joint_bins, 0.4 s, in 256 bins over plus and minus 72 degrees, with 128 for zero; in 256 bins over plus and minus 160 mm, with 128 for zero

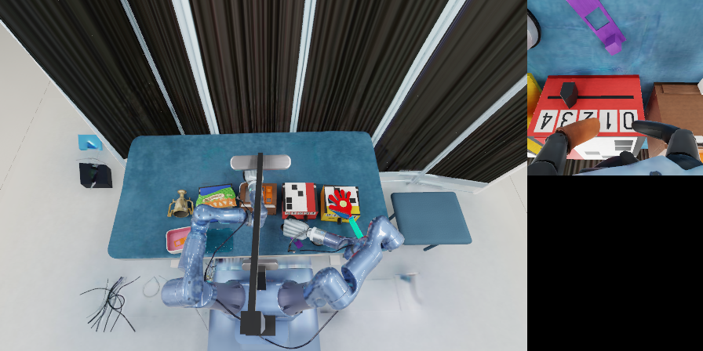R joints 43 -69 -7 -98 -111 58 -58, 323 -139 122, 57 -3 -82, 4 100 -1, 31, tips 3 100 112, -8 127 135, -13 79 74, -29 84 66, -47 88 59. L joints -88 -102 -42 -75 -15 81 95, 506 33 176, -1 0 -100, 100 -4 -1, 24, tips -2 102 111, 15 127 134, 23 76 91, 36 81 75, 55 88 71. Camera -86 -26 1383, 46 1 -89, -1 -100 -2

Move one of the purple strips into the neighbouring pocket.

128 128 128 128 128 128 128 91 128 128 128 128 128 128 128 128 128 128 128 128 128 128 128 129 124 130 132 131 126 126 75 128 128 128 128 128 128 128 128 128 128 128 128 128 128 128
